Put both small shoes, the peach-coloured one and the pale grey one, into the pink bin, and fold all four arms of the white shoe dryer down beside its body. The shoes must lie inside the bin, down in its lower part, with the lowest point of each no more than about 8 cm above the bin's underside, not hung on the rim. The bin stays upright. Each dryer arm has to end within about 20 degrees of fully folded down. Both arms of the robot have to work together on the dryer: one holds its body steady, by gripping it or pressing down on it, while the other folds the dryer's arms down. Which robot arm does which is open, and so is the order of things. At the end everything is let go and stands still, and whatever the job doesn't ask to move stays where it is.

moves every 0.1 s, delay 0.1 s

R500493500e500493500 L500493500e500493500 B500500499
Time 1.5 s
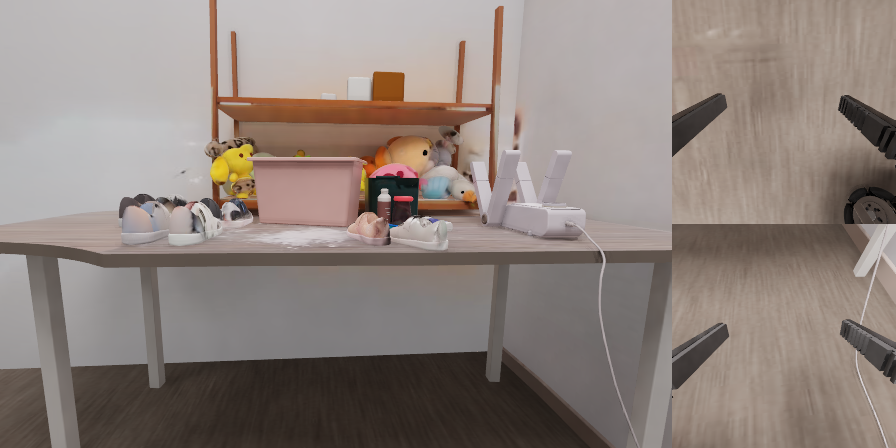C508 R607648320504563578600499495092e616625196 L402646341498596526600502502092e396628284 E500508

R502486500e502486501 L499487499e500486500
R501481500e502484502 L499482499e500483501
R502482501e502484502 L499483499e500483501
R502481500e502482501 L499482499e500482500
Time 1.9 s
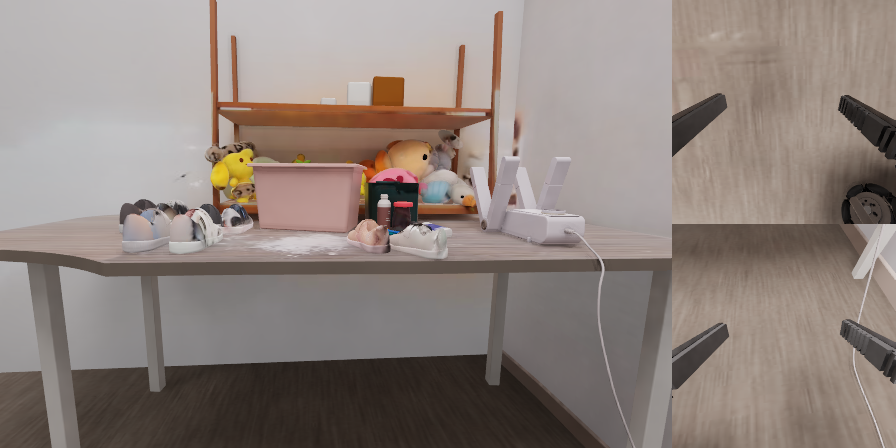C508 R607648320504563578600499495092e616625196 L402646341498596526600501502092e396629284 E500508

R502481500e502481501 L498482499e500482500
R501482500e501481501 L499482500e500482500
R502482500e501482501 L500482500e500482500
R502482501e502482501 L500482499e500482500
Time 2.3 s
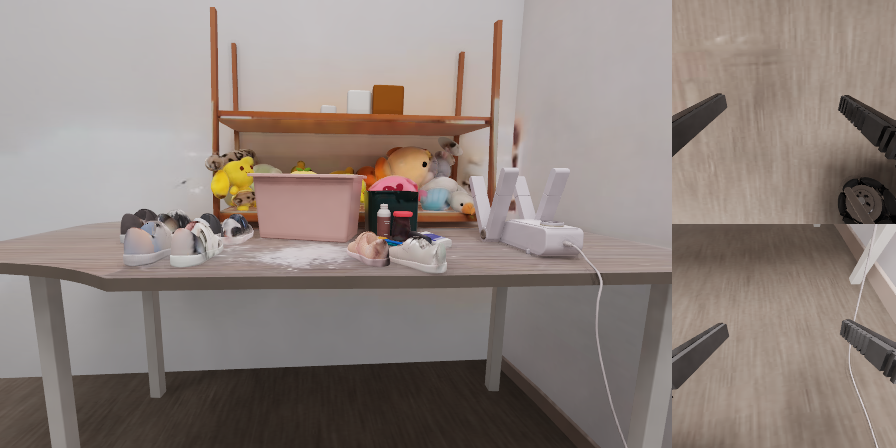C508 R607648320504563578600499495092e616625196 L402646341498596526600502502092e396629284 E500508

R502481501e502482501 L499482499e500482499
R502481500e502482501 L499482500e500482500
R501482500e502482500 L499482500e499482500
R501482500e501482501 L499482499e499482500
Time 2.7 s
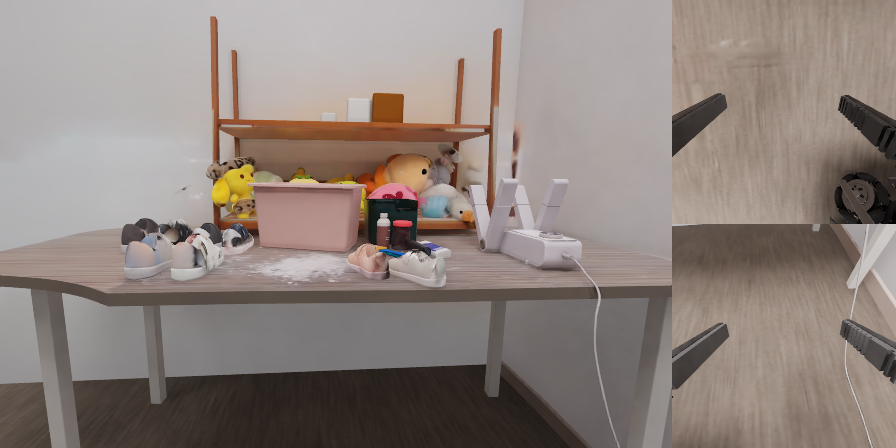C508 R607648320504563577600499495092e616625196 L402646341498596526600502502092e396629284 E500508

R502481500e501481501 L499482499e500482500
R502481500e502481501 L500482500e500482500
R502481501e502481501 L500482500e500481500
R501481501e502482501 L499482499e500482500
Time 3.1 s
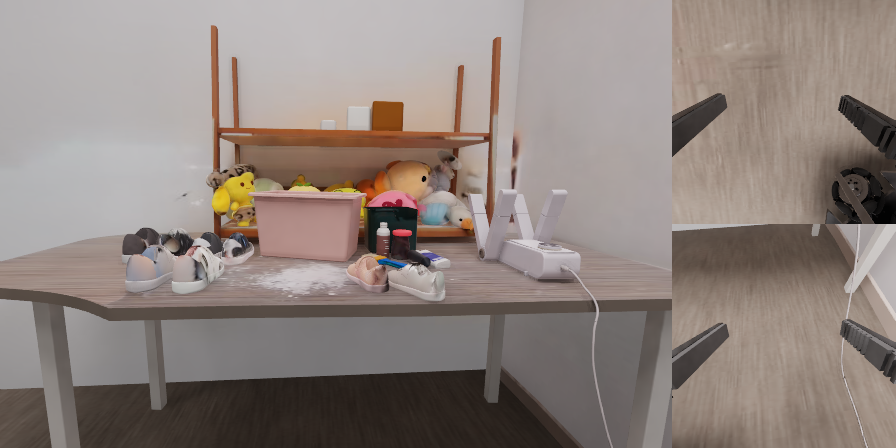C508 R607648320504563577600499495092e616625196 L402646341498596526600502502092e396629284 E500508

R501481500e502482501 L499482499e500482500
R502482500e502482500 L499482500e500482500
R502482500e501482500 L499482500e500482500
R502481500e501482501 L500482499e500482500
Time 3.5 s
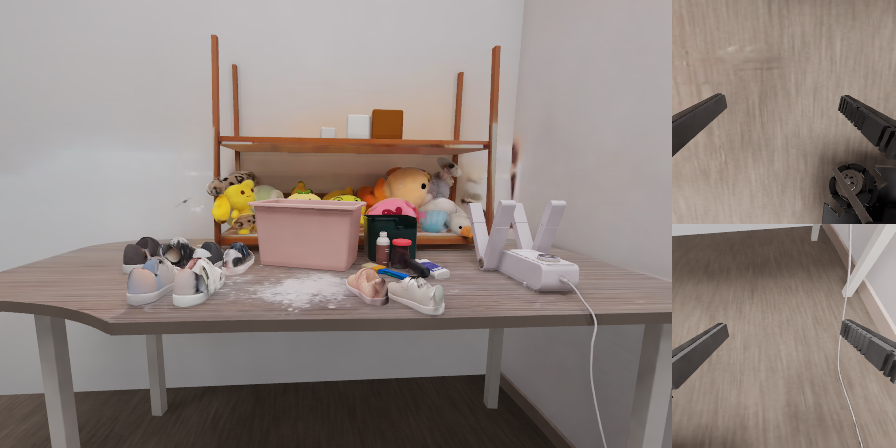C508 R607648320504563578600499495092e616625196 L402646341498596526600502502092e396629284 E500508

R502481500e502482501 L500482499e500482499
R501482500e502481501 L499482500e500482500
R501481501e502482501 L499482500e500482500
R502481501e502482501 L499482499e500482499
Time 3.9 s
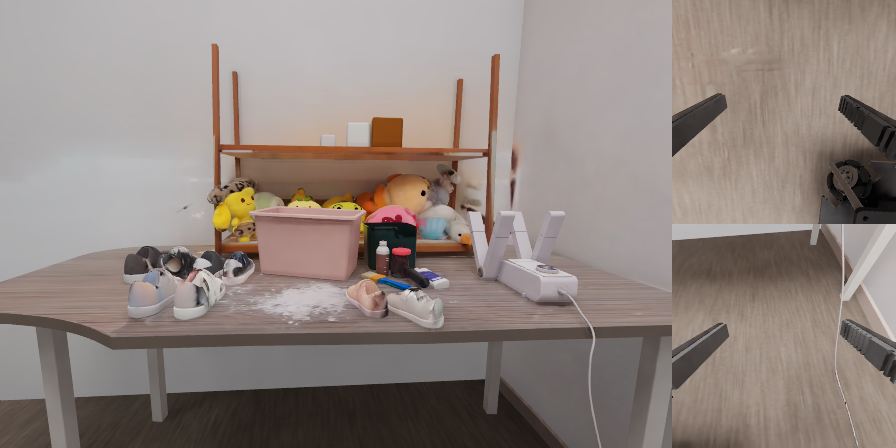C508 R607648320504563578600499495092e616625196 L402646341498596526600502502092e396629284 E500508

R502481500e502482501 L499482499e499482500
R502482500e501482500 L500482500e499482500
R502482500e501482500 L500483500e500482500
R501481500e502481501 L499482499e500482499
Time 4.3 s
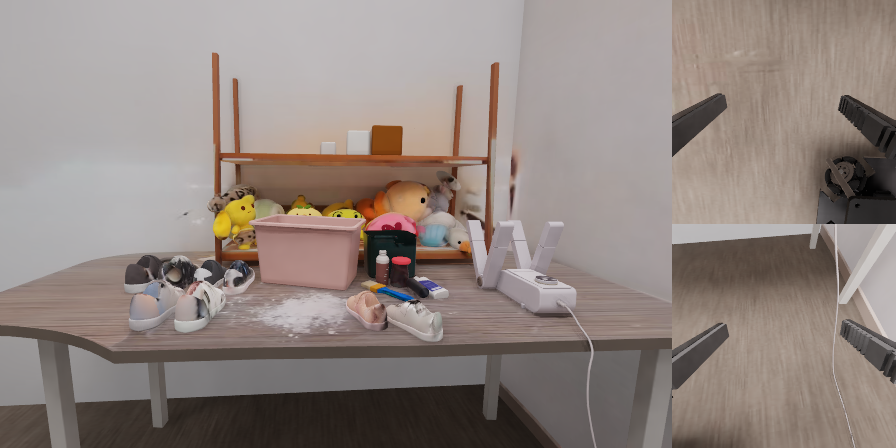C508 R607648320504563578600499495092e616625196 L402646341498596526600502502092e396629284 E500508

R501481500e502482501 L499482499e500482500
R502481501e502482501 L499482500e500481500
R502482501e502482501 L500482500e500482500
R501481500e502481500 L500482499e500482500
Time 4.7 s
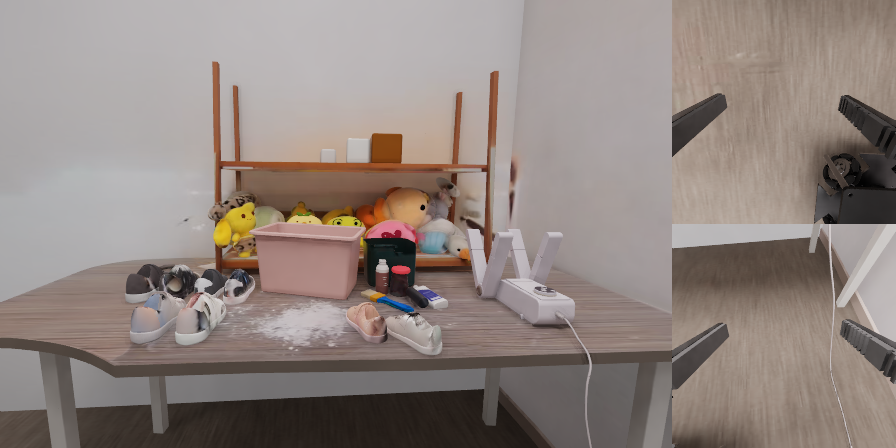C508 R607648320504563578600499495092e616625196 L402646341498596526600502502092e396629284 E500508

R501481500e501482500 L499482499e500482500
R502482500e501482501 L499482500e500482500
R502482500e502482501 L499482500e500482500
R502481500e502482501 L499482499e500482500
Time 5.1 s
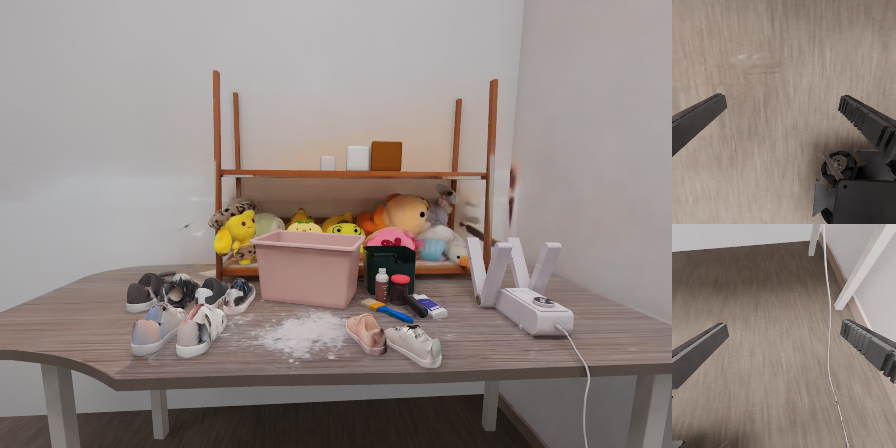C508 R607648320504563578600499495092e616625196 L402646341498596526600502502092e396629284 E500508

R502481501e502481501 L499482499e500481500
R501482501e502481501 L500482500e500481500
R501481500e502482500 L500482500e500482500
R502481500e501482500 L500482499e500482500
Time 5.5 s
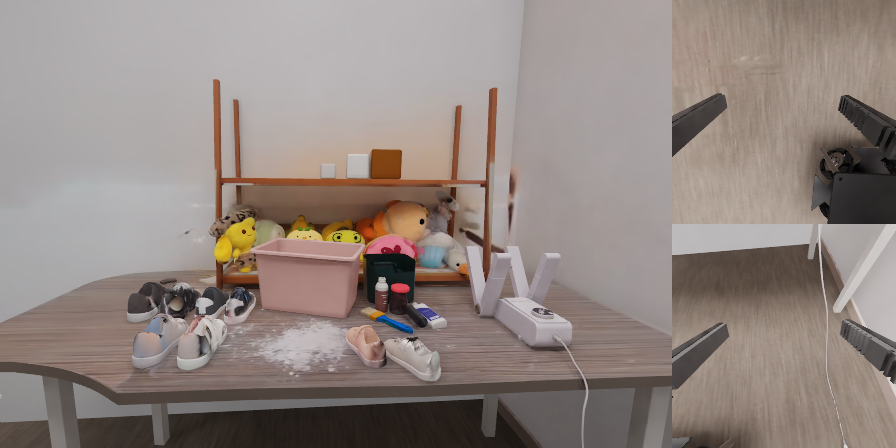C508 R607648320504563577600499495092e616625196 L402646341498596526600502502092e396629284 E500508

R502482500e501482500 L499482499e500482500
R502482500e502482501 L499482500e500482500
R502481500e502482501 L499482500e499482500
R501481500e502482501 L499482499e499482500
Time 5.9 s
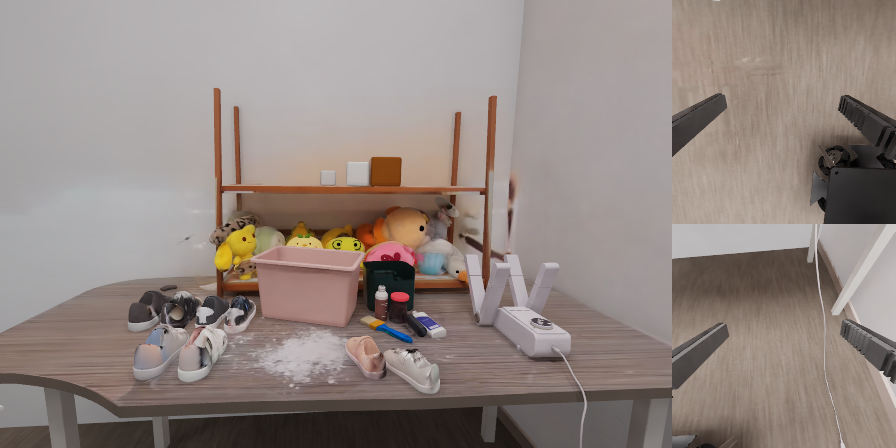C508 R607648320504563578600499495092e616625196 L402646341498596526600502502092e396629284 E500508

R501482500e502482501 L499482499e500482500
R502482501e502481501 L500482500e500482500
R502481501e501481501 L500482500e500481500
R502481500e501482501 L499482500e500482500
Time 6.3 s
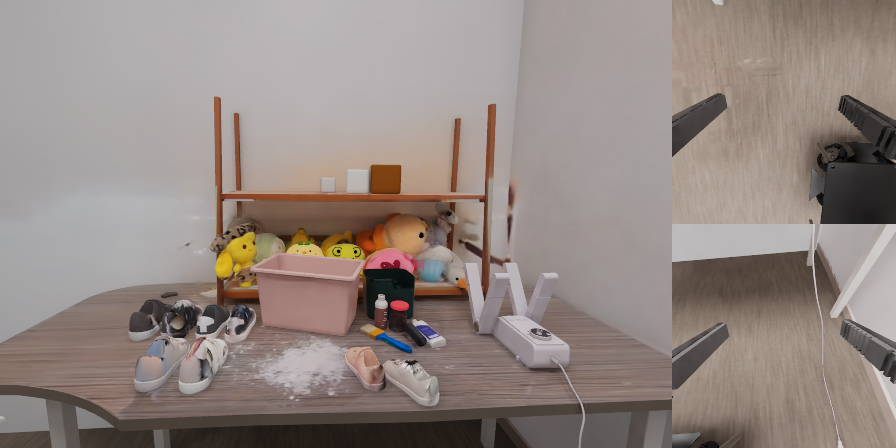C508 R607648320504563578600499495092e616625196 L402646341498596526600502502092e396629284 E500508

R502481500e502482501 L499482499e500482500
R502481500e502482501 L499482499e500482500
R502481500e502481501 L499482500e500482500
R501482500e502481501 L499482500e500482500
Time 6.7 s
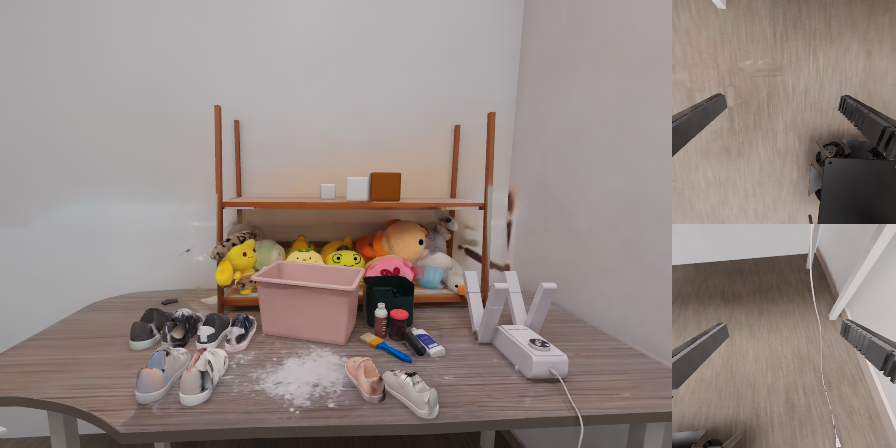C508 R607648320504563578600499495092e616625196 L402646341498596526600502502092e396629284 E500508

R501482501e501482501 L500482499e500482500
R502481501e501482501 L500482499e500482500
R502481500e502482501 L499482500e500482500
R501482500e502481500 L499482500e500482500
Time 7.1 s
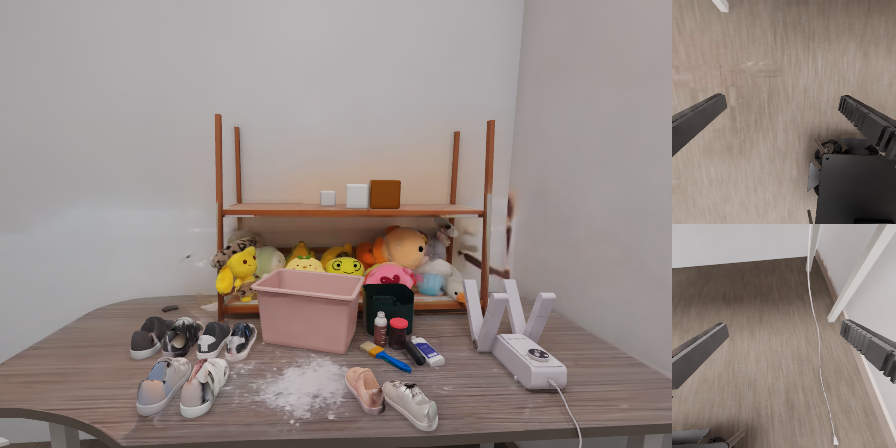C508 R607648320504563578600499495092e616626196 L402646341498596526600502502092e396630284 E500508

R502488500e502488501 L499489499e500488499
R502494500e502495501 L499495499e499495500
R502498500e501499501 Le499498500
R501499501e501499501 Le500499500
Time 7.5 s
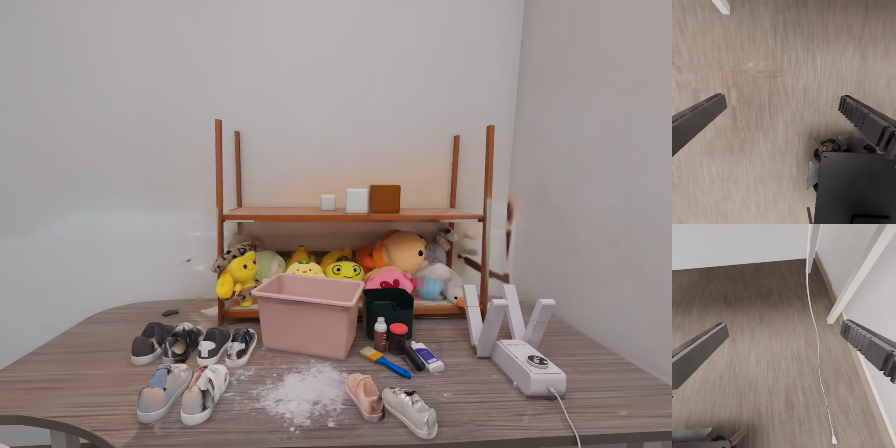C508 R607647320504563578600499495092e616625196 L402646341498596526600502502092e396629284 E500509

Re502499501 Le500499499
R502499500e502498500 Le500499499
R502499500
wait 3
E535691
E535691
E515649
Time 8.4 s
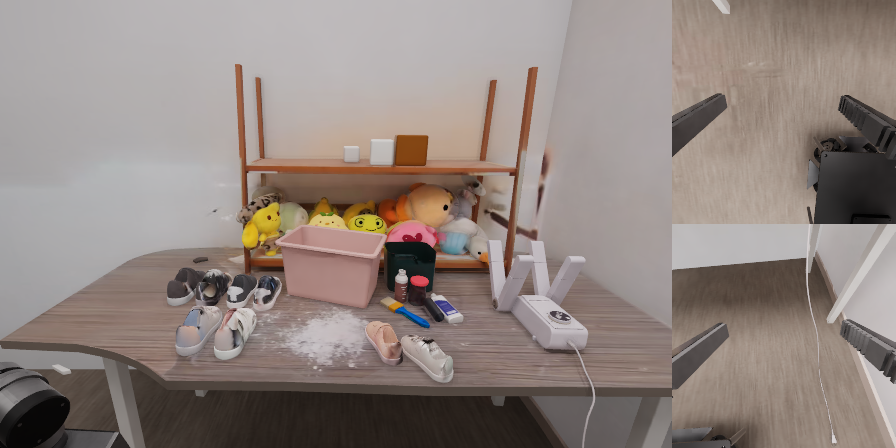C523 R614645308512563577599499486092e611622183 L412643347500597526600502493092e400626292 E504520

E501578
E501521
hold
hold
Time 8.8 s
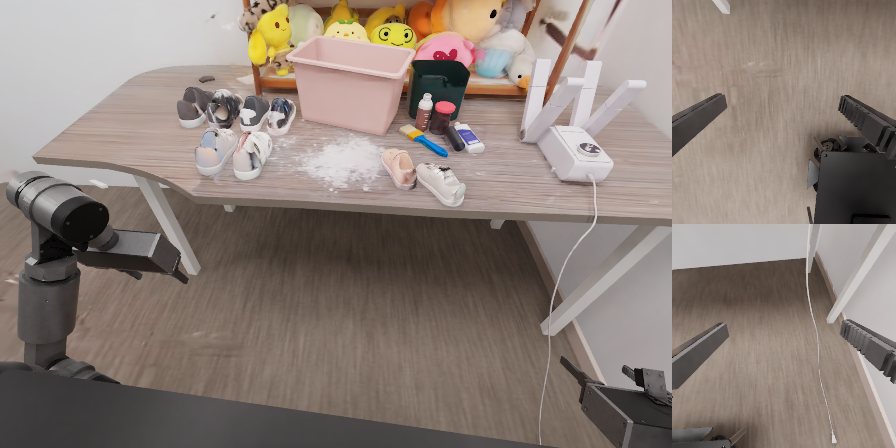C546 R616640303514563576599499483092e610617178 L415639348501597526599502490092e402621293 E507546

R500492500e500492500 L500493500e500493500
R500485500e500485500 L500486500e500485500
R500482500e500482500 L501482500e500482500
R500482500e500482500 L501481500e500482501
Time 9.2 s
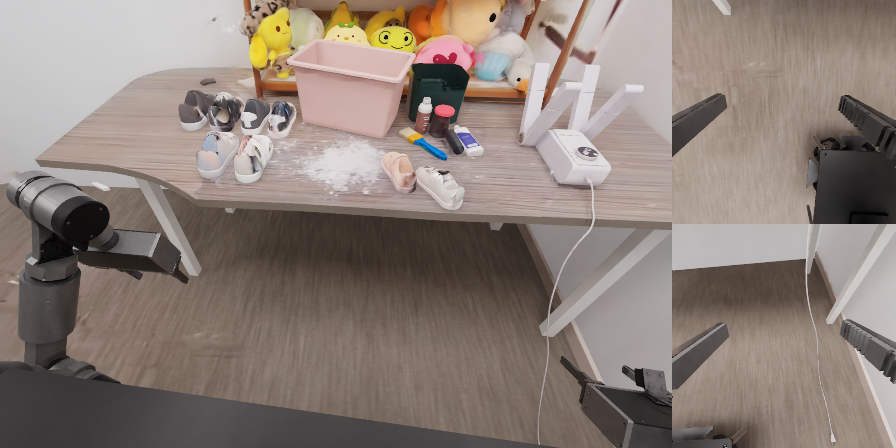C546 R616640302514563576599499483092e610618178 L415639348501597526599502490092e402621293 E507546

R500482500e500482500 L500481500e500482500
R500482500e500482500 L500482500e500482500
R500482500e500482500 L500482500e500482500
R500482500e500482500 L500482500e500482500
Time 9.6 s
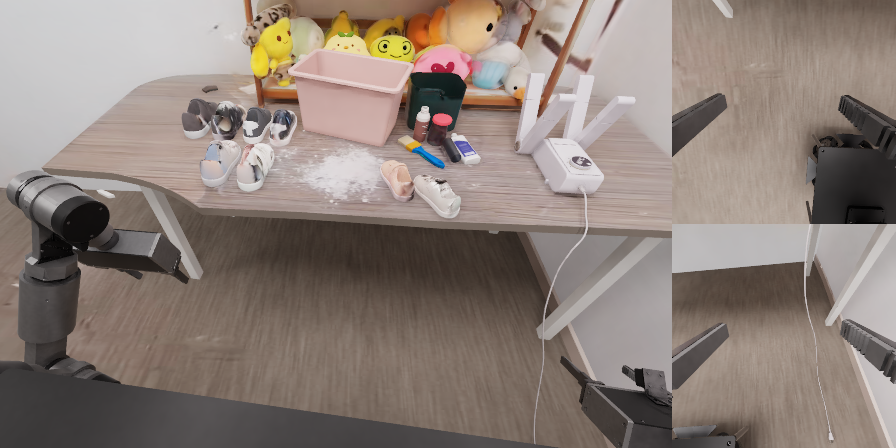C546 R616640302514563576599499483092e610618178 L415639348501597526599502490092e402621293 E507546

R500481500e500481500 L500482500e500482500
R500481500e500481500 L500482500e500482500
R500482500e500481500 L500482500e500482500
R500482500e500482500 L500482500e500482500
